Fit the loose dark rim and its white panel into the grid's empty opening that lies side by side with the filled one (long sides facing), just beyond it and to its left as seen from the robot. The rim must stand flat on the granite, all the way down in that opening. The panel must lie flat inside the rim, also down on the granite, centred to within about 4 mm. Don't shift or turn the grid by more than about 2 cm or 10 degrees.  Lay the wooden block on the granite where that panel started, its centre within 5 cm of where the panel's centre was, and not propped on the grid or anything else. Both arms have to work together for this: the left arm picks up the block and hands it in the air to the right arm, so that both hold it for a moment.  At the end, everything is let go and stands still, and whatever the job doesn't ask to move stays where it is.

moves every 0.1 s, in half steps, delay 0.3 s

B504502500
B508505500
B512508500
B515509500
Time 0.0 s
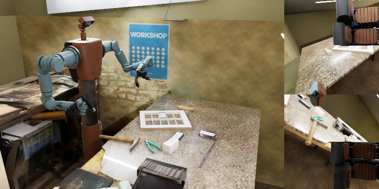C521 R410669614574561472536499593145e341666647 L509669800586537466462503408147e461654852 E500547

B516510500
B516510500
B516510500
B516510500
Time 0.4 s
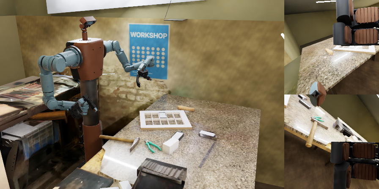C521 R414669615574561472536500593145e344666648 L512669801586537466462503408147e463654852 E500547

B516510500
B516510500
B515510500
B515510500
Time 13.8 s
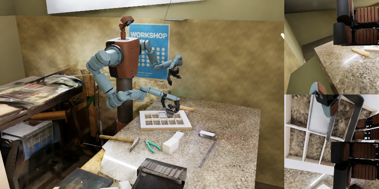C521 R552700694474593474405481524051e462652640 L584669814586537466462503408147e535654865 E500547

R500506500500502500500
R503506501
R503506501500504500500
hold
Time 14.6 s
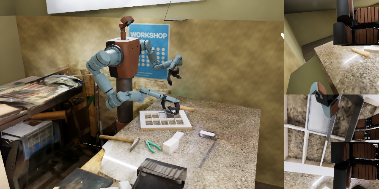C521 R552703693474593474406481528051e461653642 L584669814586537466462503408147e535654865 E500547

R501502502501500482500
R497506499498498486500
R496508495500496489500
R497506497502496488500
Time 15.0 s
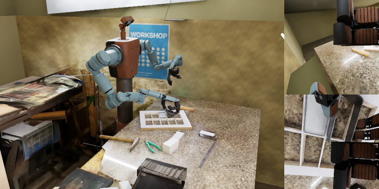C521 R553702695480595475405488528050e460654643 L584669814586537466462503408147e535654865 E500547

R498504496499498492500
R498504496498498494500
R499504498500496494500
R498506496501494491500
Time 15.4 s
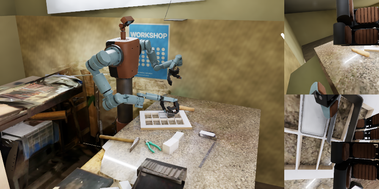C521 R553703695489596476404496526050e456656642 L584669814586537466462503408147e535654865 E500547

R498506496501494491500
R498504496
hold
hold
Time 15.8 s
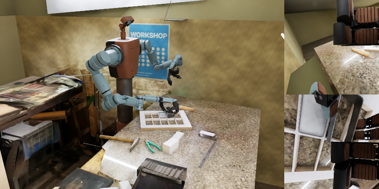C521 R552704695496597476403502523050e455656640 L584669814586537466462503408147e535654865 E500547

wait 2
R499502503501500497500
R500502504503500497500
R500502504501500497500
R498502505501500497500
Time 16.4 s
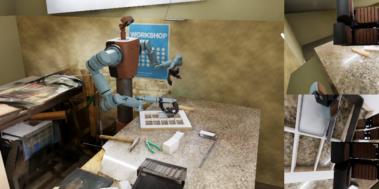C521 R552705695498597476402503522050e455656639 L584669814586537466462503408147e535654865 E500547

R498500505503500497500
hold
R498502501502500499500
R499504503504500500500
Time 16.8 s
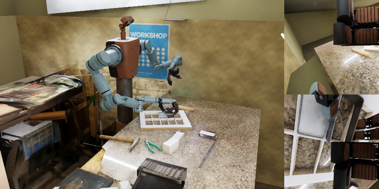C521 R552705696500597478403505522050e455656639 L584669814586537466462503408147e535654865 E500547

R501502502
R501502502506500500500
R501504502511500500500
hold
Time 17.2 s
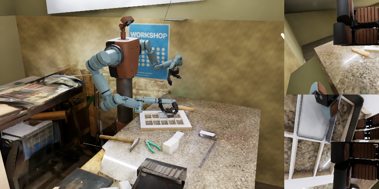C521 R552705696501598480403505522050e455656639 L584669814586537466462503408147e535654865 E500547

R499502498504500500500
R500504500509500501500
hold
R498502496504500500500
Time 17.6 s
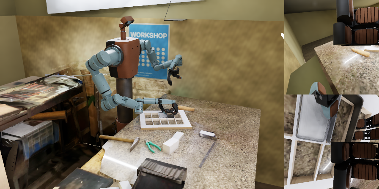C521 R552706697501599486403504522049e454656639 L584669814586537466462503408147e535654865 E500547

R498504496509500501500
R500504496
hold
hold
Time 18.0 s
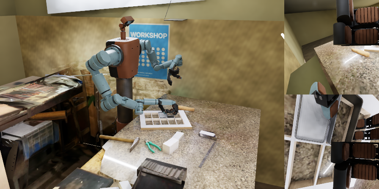C521 R552706697501600493403502522049e454655638 L584669814586537466462503408147e535654865 E500547

hold
hold
R500488500502500499523
R500474500502500499523
R500446489500502500510
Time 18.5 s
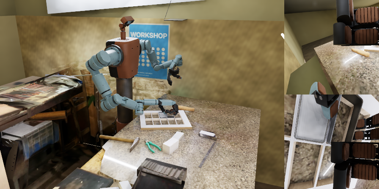C521 R552706696501600494403502522049e454655637 L584669814586537466462503408147e535654865 E500547

R500422485
R503448443503512501500
R505478401501520502500
R505492386499520503500
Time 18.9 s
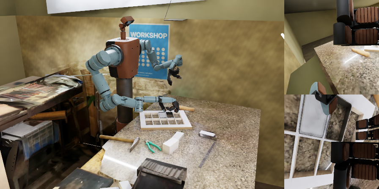C521 R552698694500600492403502523064e453655634 L584669814586537466462503408147e535654865 E500547

R505498381501520502500
R506500379499522503500
R507500380499522503500
R506498383499520503500
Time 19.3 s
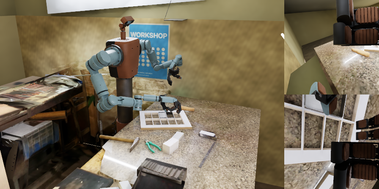C521 R553693677498600492406501534064e448653627 L584669814586537466462503408147e535654865 E500547

R505498379497520503500
R505498381498522501500
R507498380498522501500
R508498382499520503500
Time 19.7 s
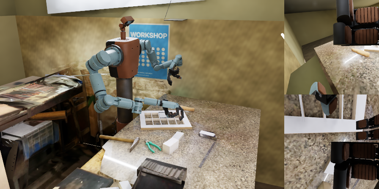C521 R554694648494600493414498550064e443650618 L584669814586537466462503408147e535654865 E500547

R505498381499520503500
R504514429498512501500
R501532476
R500522494
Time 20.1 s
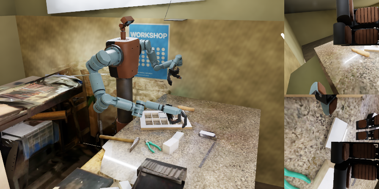C521 R555694622492599494423498564064e441646613 L584669814586537466462503408147e535654865 E500547

R501506497
hold
hold
hold
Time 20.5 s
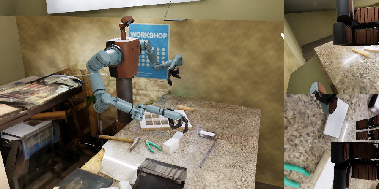C521 R556697613492599493426499567064e442645612 L584669814586537466462503408147e535654865 E500547

R501522508510500494511
R503546518518498486511
R499544507508496493505
R497532499
R499524498
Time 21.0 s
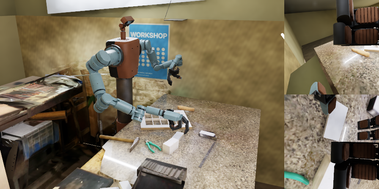C521 R556699615495600498426498567070e442646613 L584669814586537466462503408147e535654865 E500547

R500522500
R502520499
R502516499
R500508500
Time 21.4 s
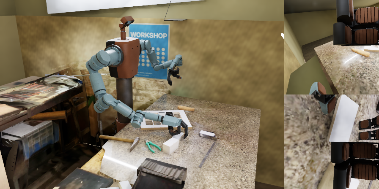C521 R556708616498600502424497565074e443647615 L584669814586537466462503408147e535654865 E500547

hold
hold
hold
R504496498
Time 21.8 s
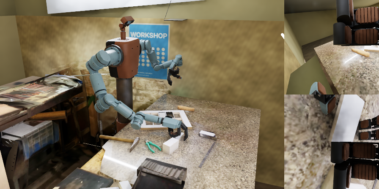C521 R556711616497600501424497565074e445648616 L584669814586537466462503408147e535654865 E500547

R506494498498502501500
R504496498
hold
hold
hold
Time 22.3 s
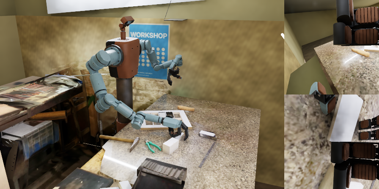C521 R556710615497600500425498566074e445648616 L584669814586537466462503408147e535654865 E500547

R500500500500500500467
R500500500500500500467
hold
hold
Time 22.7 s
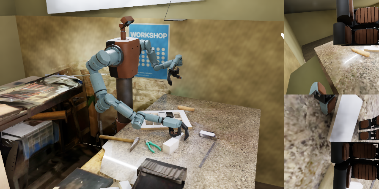C521 R556710615497600500425498566061e445648616 L584669814586537466462503408147e535654865 E500547

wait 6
R499468509501498502500
R500436515499496503500
R496438560500488504500
R492454603497482510500
